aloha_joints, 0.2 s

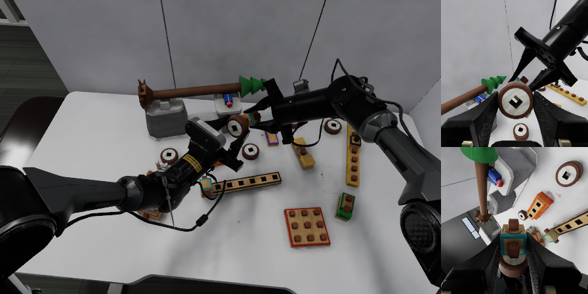R joints 18 116 -96 51 54 33, 445 -39 211, 25 74 -62, -54 -42 -72, 31. L joints -39 106 -49 -6 -51 11, 405 0 215, 82 -57 -5, -57 -81 -11, 51. Camera 13 -10 697, 57 6 -82, 11 -99 0
[-0.682, 1.851, -0.856, -0.098, -0.895, 0.184, 0.51, 0.307, 2.029, -1.669, 0.893, 0.937, 0.575, 0.31]

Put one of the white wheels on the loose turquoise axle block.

[-0.681, 1.861, -0.874, -0.080, -0.906, 0.168, 0.10, 0.307, 2.029, -1.669, 0.893, 0.937, 0.575, 0.00]
